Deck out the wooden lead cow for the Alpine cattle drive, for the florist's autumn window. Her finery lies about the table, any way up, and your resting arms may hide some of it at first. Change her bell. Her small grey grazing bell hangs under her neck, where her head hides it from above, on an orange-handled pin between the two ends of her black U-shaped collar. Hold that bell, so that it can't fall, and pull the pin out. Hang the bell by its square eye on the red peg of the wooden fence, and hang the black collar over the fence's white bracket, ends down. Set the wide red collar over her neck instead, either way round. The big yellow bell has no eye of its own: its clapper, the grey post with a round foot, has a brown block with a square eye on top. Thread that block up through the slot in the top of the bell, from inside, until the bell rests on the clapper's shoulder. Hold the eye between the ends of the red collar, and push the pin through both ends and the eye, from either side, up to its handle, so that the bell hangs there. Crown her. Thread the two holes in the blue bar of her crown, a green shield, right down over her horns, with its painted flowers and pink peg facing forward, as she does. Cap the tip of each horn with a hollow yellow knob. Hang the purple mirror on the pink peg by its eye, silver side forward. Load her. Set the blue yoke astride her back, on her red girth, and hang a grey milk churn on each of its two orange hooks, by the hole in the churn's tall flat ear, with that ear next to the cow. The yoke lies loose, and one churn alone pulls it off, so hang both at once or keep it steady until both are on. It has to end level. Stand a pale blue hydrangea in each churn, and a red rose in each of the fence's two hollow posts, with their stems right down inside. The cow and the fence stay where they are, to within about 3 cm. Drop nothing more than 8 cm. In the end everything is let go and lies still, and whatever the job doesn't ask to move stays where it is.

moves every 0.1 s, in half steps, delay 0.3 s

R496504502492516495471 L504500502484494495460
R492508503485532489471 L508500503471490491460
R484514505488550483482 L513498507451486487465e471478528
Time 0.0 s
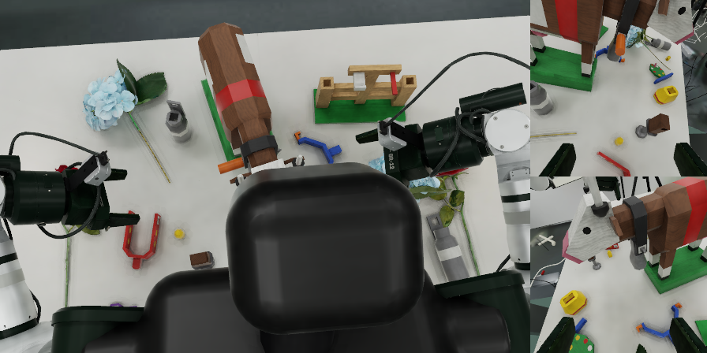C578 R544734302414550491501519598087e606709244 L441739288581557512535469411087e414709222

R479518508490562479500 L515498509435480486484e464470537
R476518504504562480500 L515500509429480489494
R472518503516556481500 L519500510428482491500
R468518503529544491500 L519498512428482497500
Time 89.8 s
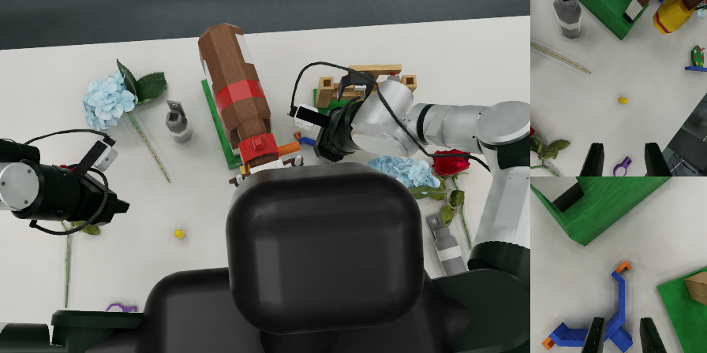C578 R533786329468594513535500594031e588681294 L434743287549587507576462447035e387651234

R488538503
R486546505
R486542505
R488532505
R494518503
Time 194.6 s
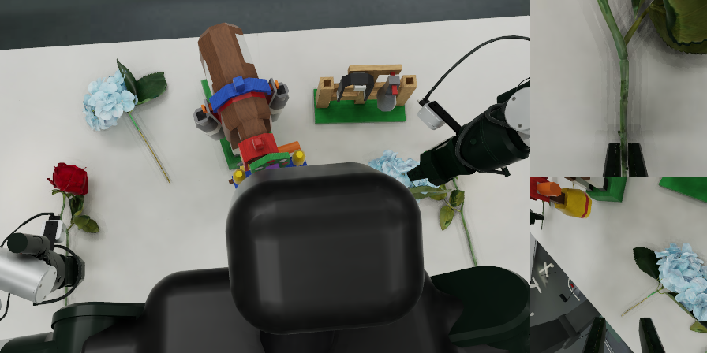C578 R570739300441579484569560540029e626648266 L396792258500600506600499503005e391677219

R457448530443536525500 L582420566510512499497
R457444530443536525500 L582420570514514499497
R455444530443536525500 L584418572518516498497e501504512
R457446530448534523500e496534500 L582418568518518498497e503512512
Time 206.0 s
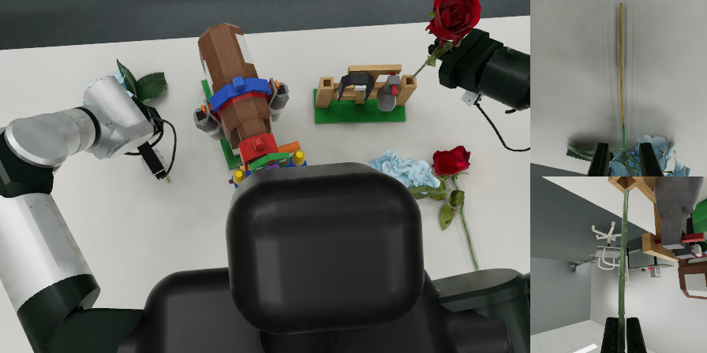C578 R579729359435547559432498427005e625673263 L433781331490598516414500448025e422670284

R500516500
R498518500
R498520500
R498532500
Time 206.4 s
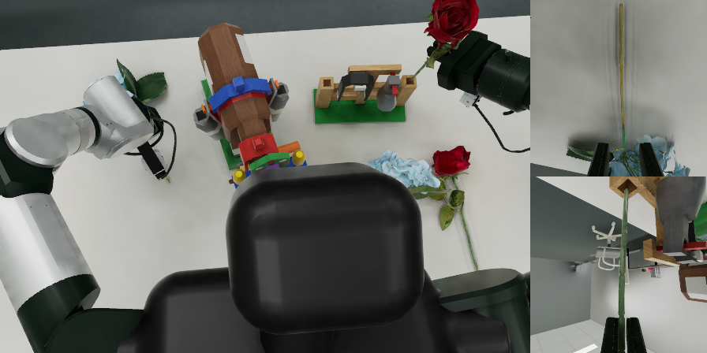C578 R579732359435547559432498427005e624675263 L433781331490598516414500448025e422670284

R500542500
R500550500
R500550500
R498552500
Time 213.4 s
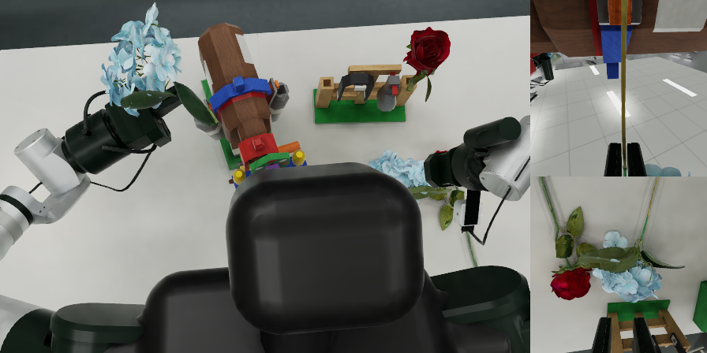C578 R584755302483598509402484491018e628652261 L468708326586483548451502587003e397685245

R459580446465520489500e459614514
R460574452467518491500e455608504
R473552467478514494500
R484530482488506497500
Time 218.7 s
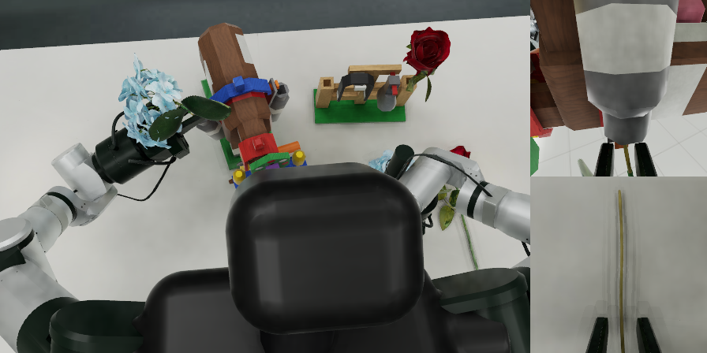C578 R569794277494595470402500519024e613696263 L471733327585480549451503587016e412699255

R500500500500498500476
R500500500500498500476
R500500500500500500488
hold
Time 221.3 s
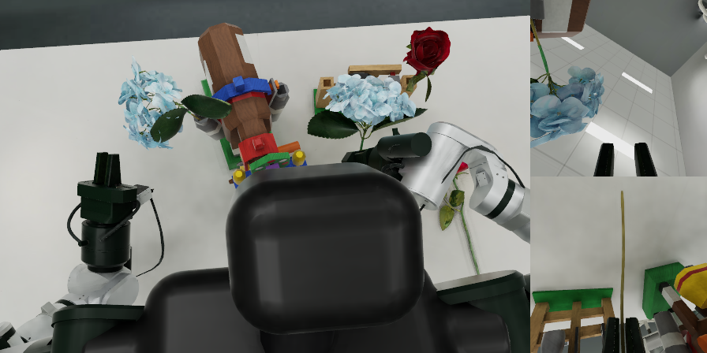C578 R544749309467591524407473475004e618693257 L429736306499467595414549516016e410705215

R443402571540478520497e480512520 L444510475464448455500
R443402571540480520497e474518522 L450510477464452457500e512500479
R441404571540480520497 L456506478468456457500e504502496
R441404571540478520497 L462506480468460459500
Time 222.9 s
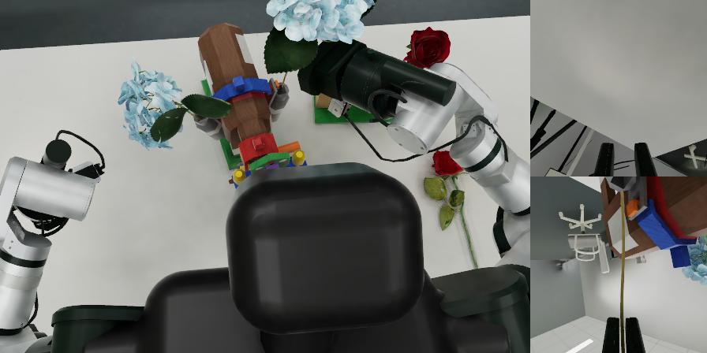C578 R514704345426541554436484425004e606698269 L396745287461592505549525416016e405701222

L531510451476462452500e480468498
L552514436477458448500
L579518425482470460500
L599518425488480475500e507504440
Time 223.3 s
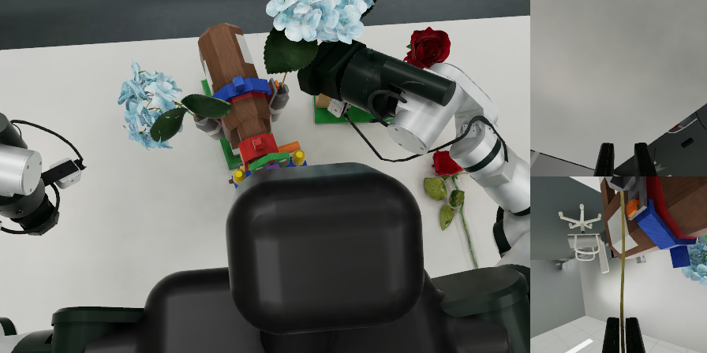C578 R514704345426541554436484425004e606698269 L398747280495598483570492429016e398692225

L579512445495492488500e498490454
L543506464
L518502484
L507502493e496492498
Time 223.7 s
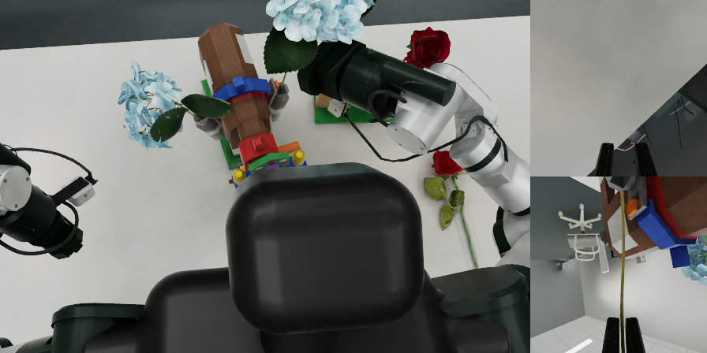C578 R514704345426541554436484425004e606698269 L414750267524594475577466446016e398692219

Le494490499
hold
hold
hold
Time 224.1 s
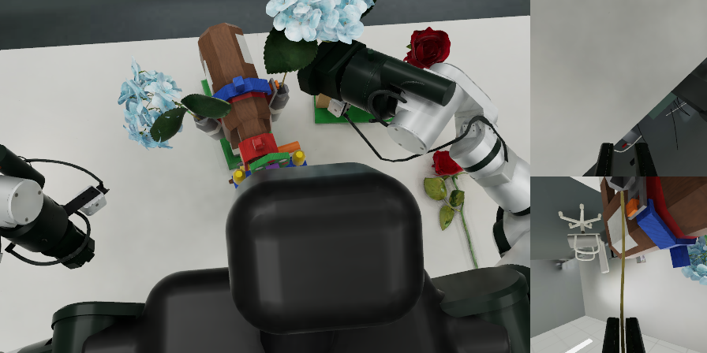C578 R514704345426541554436484425004e606698269 L418751264525594475577465446016e398691216

R504502500
R508502501
R508504501
R504502502
R502504500
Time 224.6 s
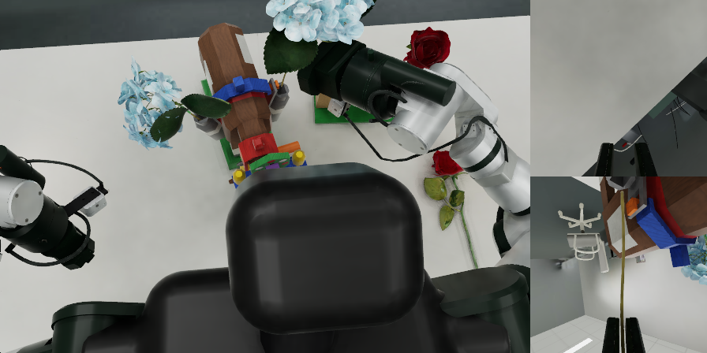C578 R514704345426540554436484425004e606698269 L418751263524594475577465446016e397690216

R500508500
R500512500
R498514500
R498516500
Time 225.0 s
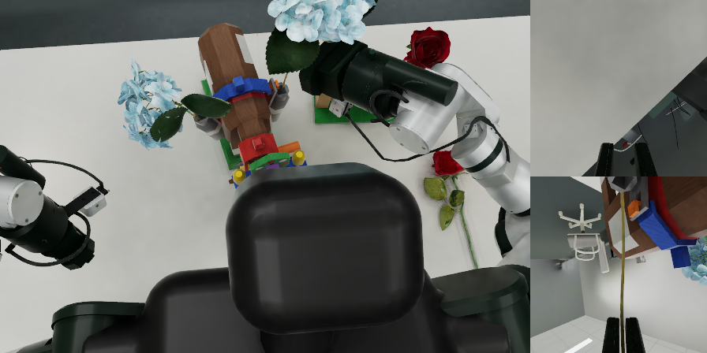C578 R514704345426540554436484425004e606698269 L418751263524594475577465446016e397690216

R498516498
R498518498
R498518498
R496528498
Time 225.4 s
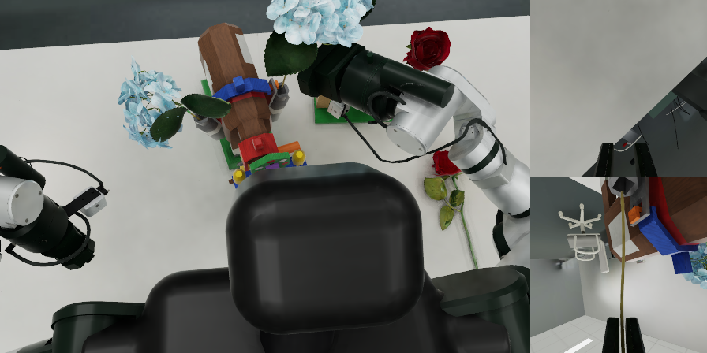C578 R514706345426540554436484425004e606699268 L418751263524594475577465446016e397690216

R494536497
R492544497
R492546497e482526482
R492548497e480528480
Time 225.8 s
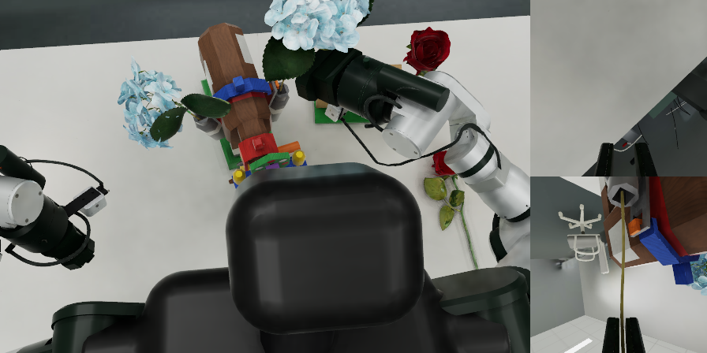C578 R513711344426540554436485425004e605701267 L418751263524594475577465446016e397690216

R494546497
R494544497
R492546495
R494540497
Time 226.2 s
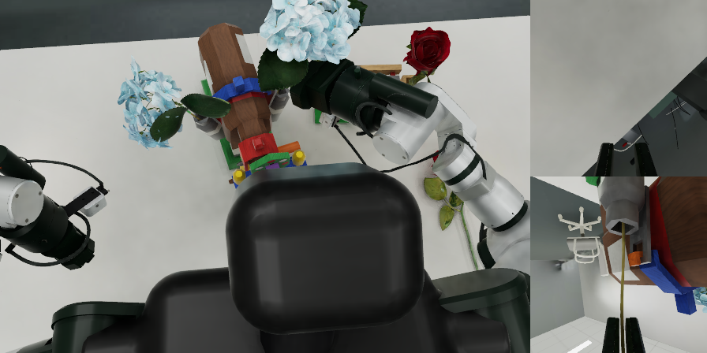C578 R511719344426540554436485425004e601705264 L418751263524594475577465446016e397690216

R496534498
R498522498
R498514498e491510491
R500506498e493508493
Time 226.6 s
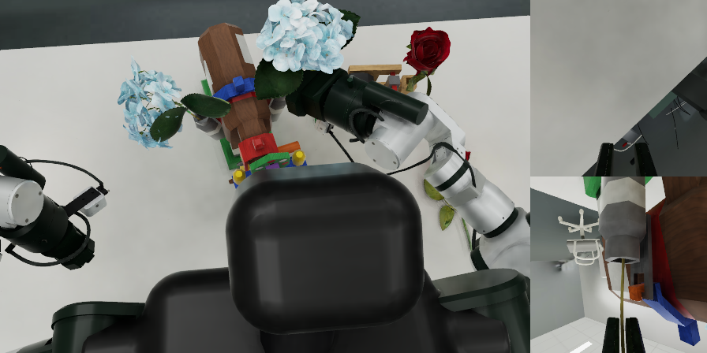C578 R510727344426540554436485425004e600707262 L418751263524594475577465446016e397690216

hold
hold
hold
hold
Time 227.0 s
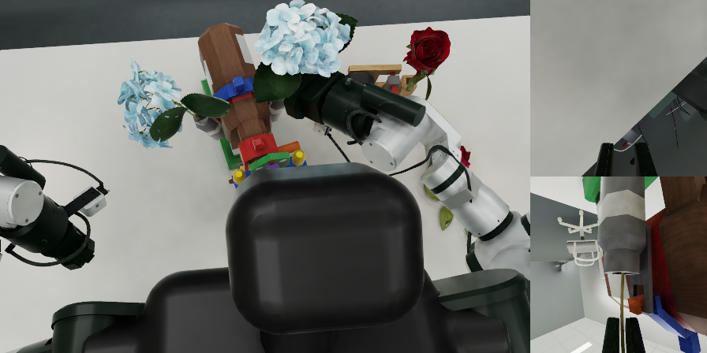C578 R509729343426540554436484425004e598709261 L418751263524594475577465446016e397690216

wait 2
R500500500500500500522
R500500500500500500522
R500500500500500500516
hold
R506496497
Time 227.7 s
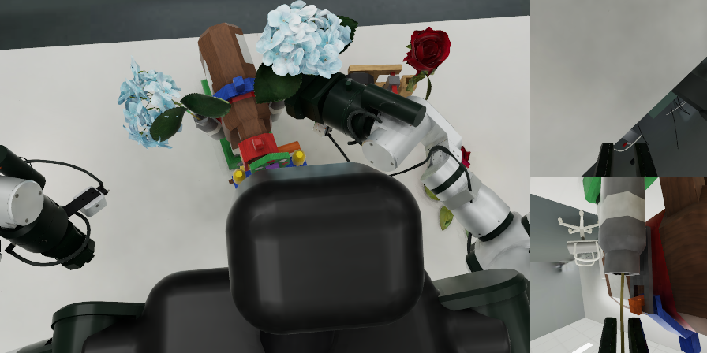C578 R509729343426540554436484425015e598709261 L418751263524594475577465446016e397690216

R511494491
R526488482
R536482475
R561508465485508487500
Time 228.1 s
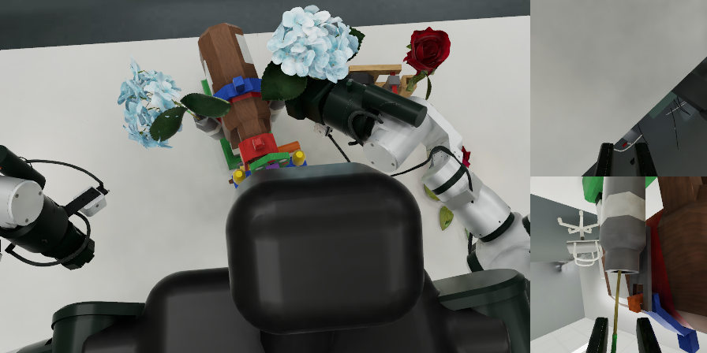C578 R510729343426540554436484425024e599708260 L418751263524594475577465446016e397690216

R582534457470518475500
R597550453465522471500e522498458
R601558449461522468500e519496464
R603562449461524468500
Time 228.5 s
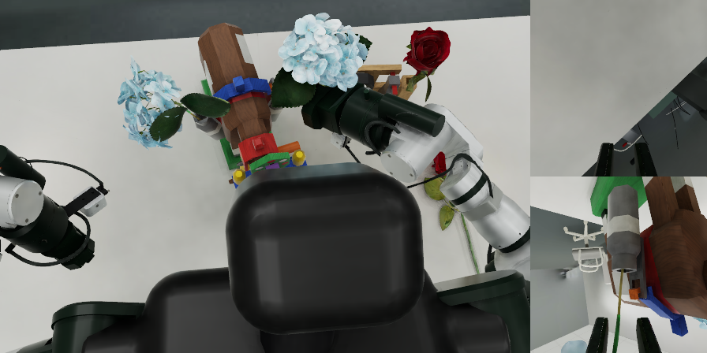C578 R520729337431549553432482429024e605706255 L418751263524594475577465446016e397690216

R603558451465522469500
R603560449467520471500
R603562449466518473500
R603564447468518475500e513492471
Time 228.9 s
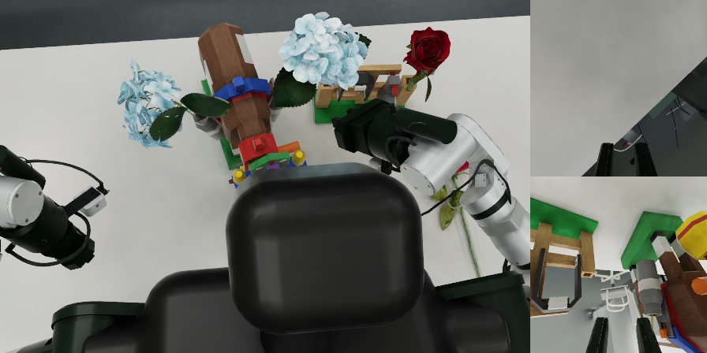C578 R540742326454576545417481447024e610705248 L418751263524594475577465446016e397690216

R607562448470518475500e509498467
R603562447474516480500
R603562447476514482500
R605564445478512482500
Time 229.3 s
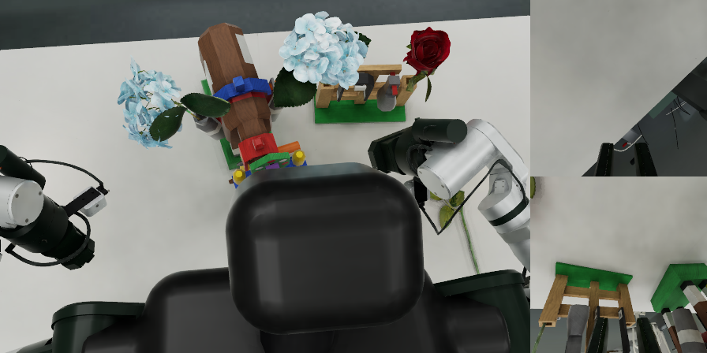C578 R562754315475592529408487463024e615701244 L418751263524594475577465446016e397690216

R605562445479512484500
R605562447483510486500e506494460
R605562447485508487500e502498460
R603564445489508491500
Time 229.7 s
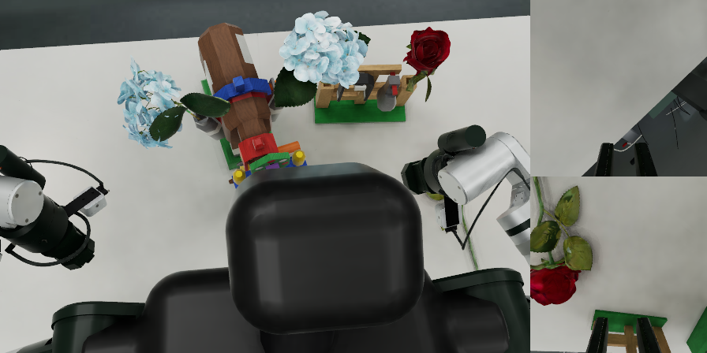C578 R582767304489598515404494473024e618698237 L418751263524594475577465446016e397690216

R603562445493506493500
R578544459494506495500
R548526476
R519510494
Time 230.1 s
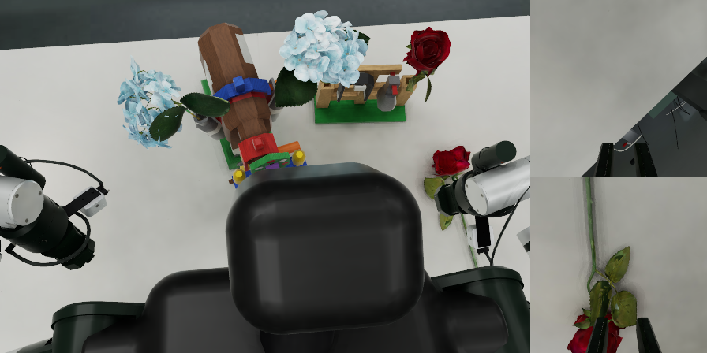C578 R603780294497600506402499478024e619697230 L418751263524594475577465446016e397690216

R509504495
hold
hold
hold
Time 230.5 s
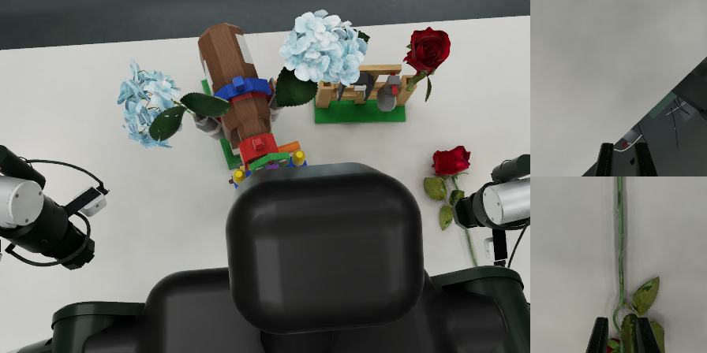C578 R611785289499600504402500480024e620696227 L418751263524594475577465446016e397690216

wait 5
R500512500500498500490
R500526502502498500490
R496542502500500500493
R494550499500500502500
R494546501
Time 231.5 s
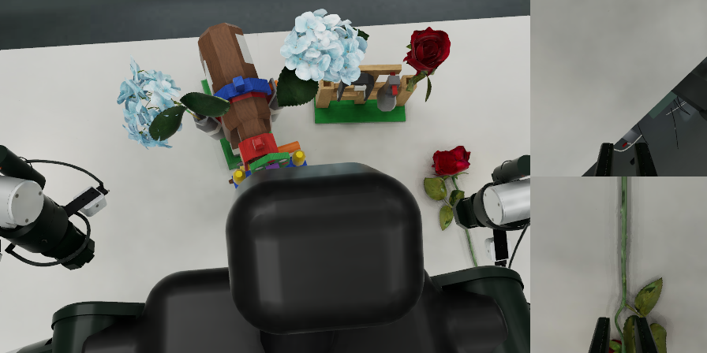C578 R612786289499600505402500480018e619696228 L418751263524594475577465446016e397690216

R496538500
R496522502
R496512500
R498506502
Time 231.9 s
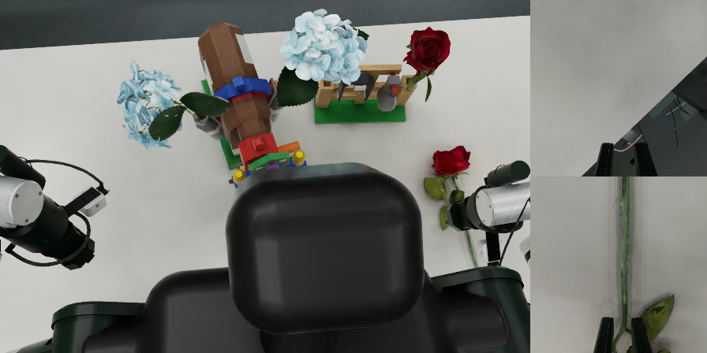C578 R612795289498600505402500479014e616700229 L418751263524594475577465446016e397690216

R496502502
R496500502
hold
hold
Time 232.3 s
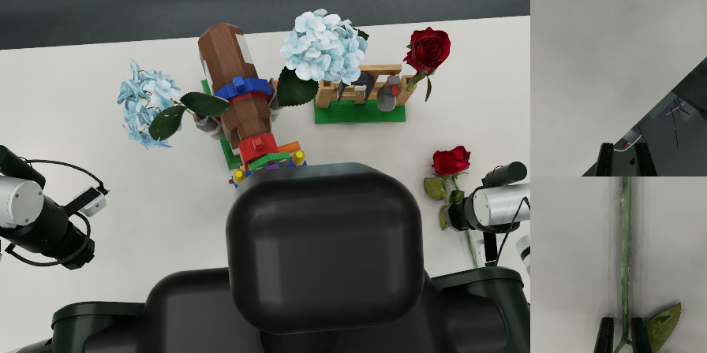C578 R612797290498600505402500479014e615701230 L418751263524594475577465446016e397690216

hold
R498502500500500500486
R500500500500500500486
R500500500500500500494
R500500500500500500495
R500500500500500500495
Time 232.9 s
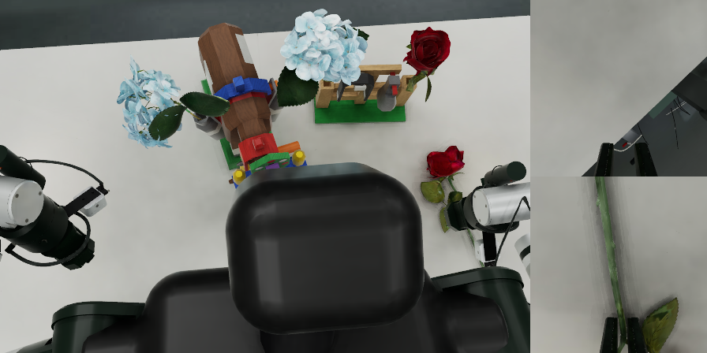C578 R611797290498600505402499479007e615702230 L418751263524594475577465446016e397690216

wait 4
R500492500
R500484500
R491464505510500503495
R479446510519498508495
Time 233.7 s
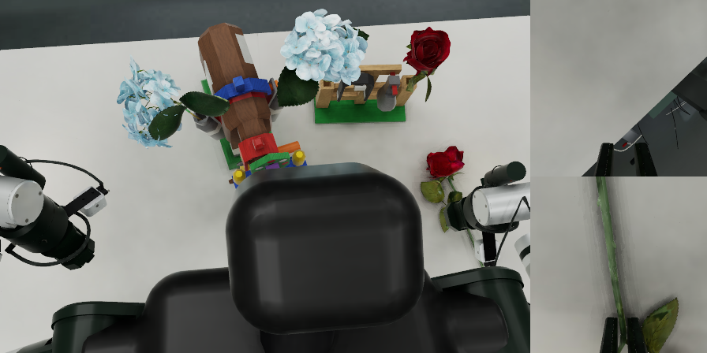C578 R611797290498600505402499479007e615701230 L418751263524594475577465446016e397690216

R454428522537496515495
R435418534550498521495
R424414535554498525495
R424414537554496525495e463502420
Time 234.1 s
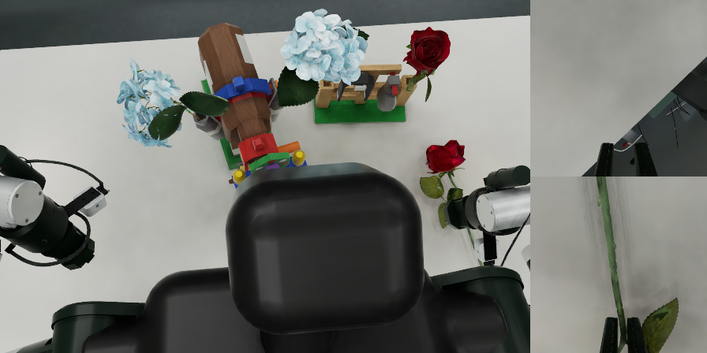C578 R607789292494598516402497478007e617698224 L418751263524594475577465446016e397690216

R426416541554498523495e456510432
R426418543554500525495
R424420545554498523495
R422424545552498523495
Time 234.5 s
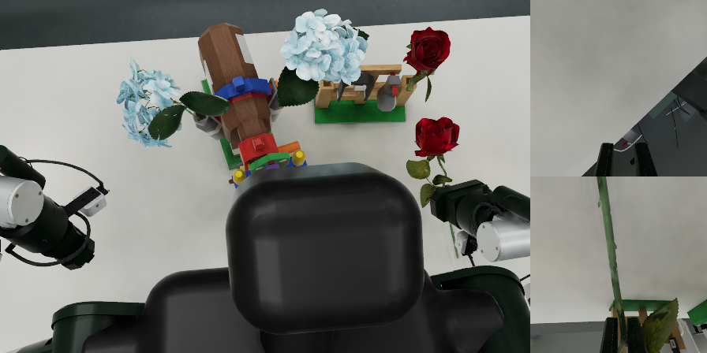C578 R592771301477582552404490473007e613696209 L418751263524594475577465446016e397690216

R426430543550498523495
R436442538544496520495
R464472519523496512495
R456466524529494513495e545484582
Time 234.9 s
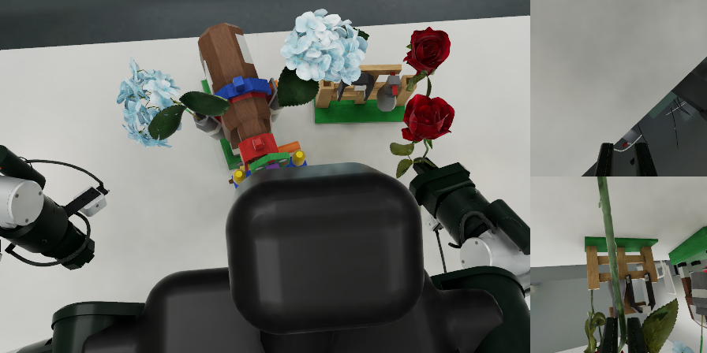C578 R576754311465550579407486467007e611696205 L418751263524594475577465446016e397690216

R438444543548496520495e518516588
R423436553558494523495
R423438555562494526495
R433446552558496525495
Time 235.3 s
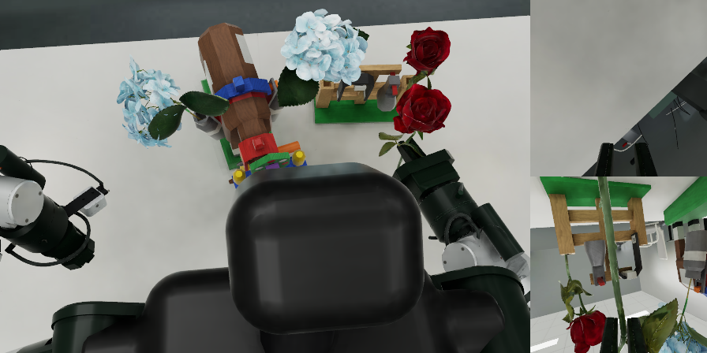C578 R566743318459522588409484462007e618694218 L418751263524594475577465446016e397690216

R441456547552496521495
R454468538547496518495
R463474535541498518495
R478486524525498510495
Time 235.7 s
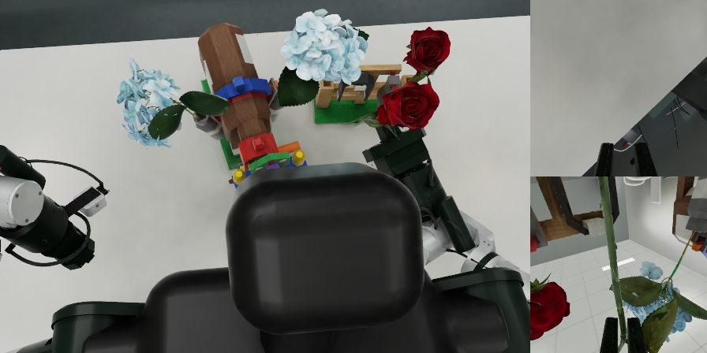C578 R552730329456476587413487452007e610706234 L418751263524594475577465446016e397690216

R487494513514498505495
R498500504506500501495
R496500502
hold
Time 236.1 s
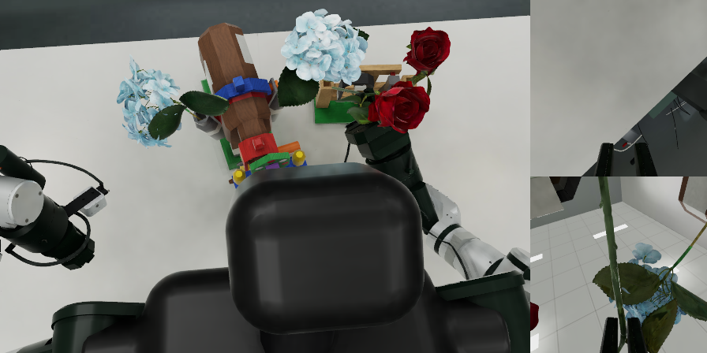C578 R546726334459452577415490448007e598714246 L418751263524594475577465446016e397690216

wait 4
R500502504498500500495
R499502510496500500495
R501502516494498499495
R502500518492498499495
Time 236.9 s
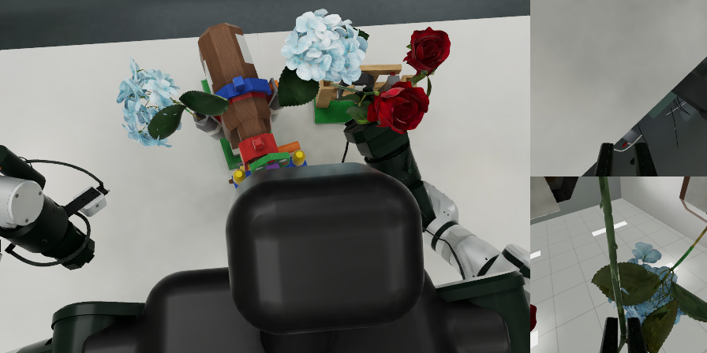C578 R545726335458450576415491448006e597714248 L418751263524594475577465446016e397690216

R502502518492498499495
R501504516494498501495
R499510512
R497516508
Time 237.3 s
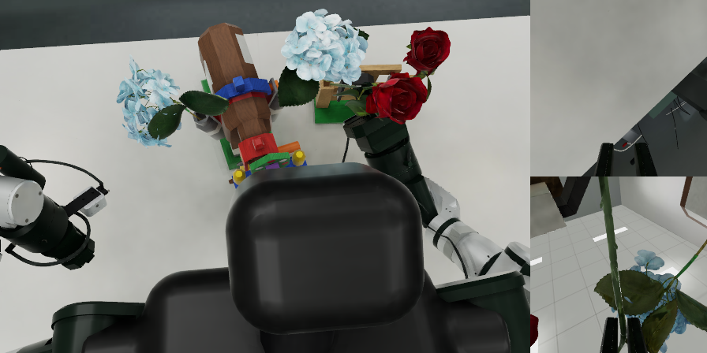C578 R545727338457455578416489447007e597714248 L418751263524594475577465446016e397690216

R495516506
R495516506
R495516506
R496518504
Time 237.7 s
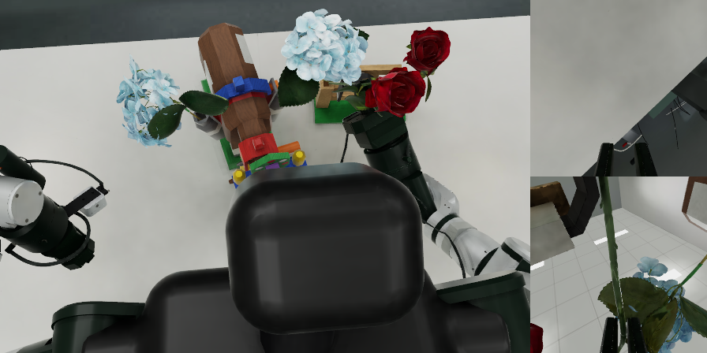C578 R545729340457456579416487447007e596714250 L418751263524594475577465446016e397690216

R496518504
R496518504
R498512504
R500508502
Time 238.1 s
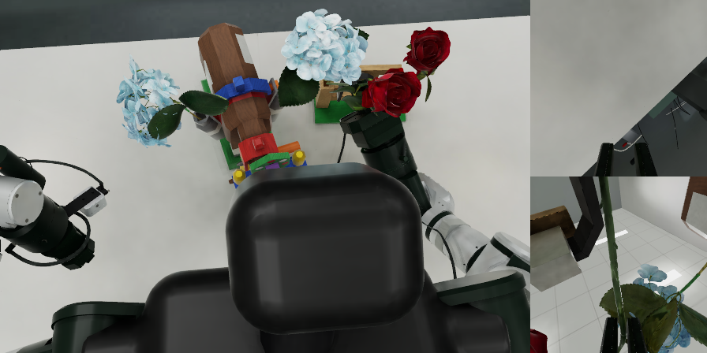C578 R544732341457456579416487447007e593715252 L418751263524594475577465446016e397690216

hold
hold
hold
hold
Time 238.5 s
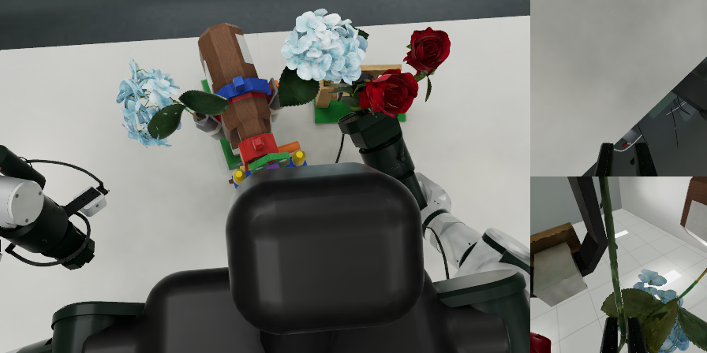C578 R544735342457456579416487447007e590716254 L418751263524594475577465446016e397690216

R499500506496500500495
R499500512492500499495
R503502516486502501495
R504502520484502501495
R502504520484502501495
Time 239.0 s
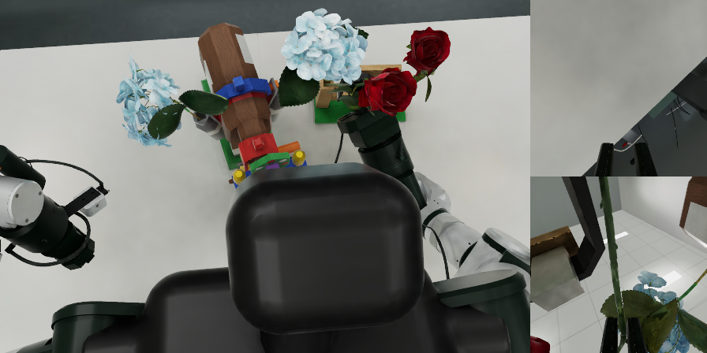C578 R543735343457458580416486447007e591715254 L418751263524594475577465446016e397690216

R504506520486502501495
R499508516486506499495
R495508516486512495495
R491508513486514497495
